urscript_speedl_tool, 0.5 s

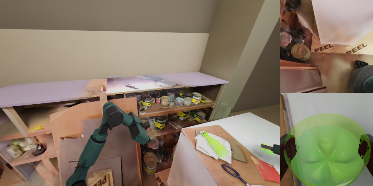R 705 507 327, 1 61 80, 93 29 -23, 51. L 44 439 363, 59 78 20, 32 0 -95, 85. Base. Camera 555, 0 45 89, 100 1 0

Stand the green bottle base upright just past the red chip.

speedl(in_tool([-0.030, 0.085, -0.074, -0.21, 0.18, -0.42]), a=5) # right
rq_move(122) # right
speedl(in_tool([0.000, 0.000, 0.000, 0.00, 0.00, 0.00]), a=5) # left
rq_move(0) # left
set_base([0.000, 0.000, 0.000])
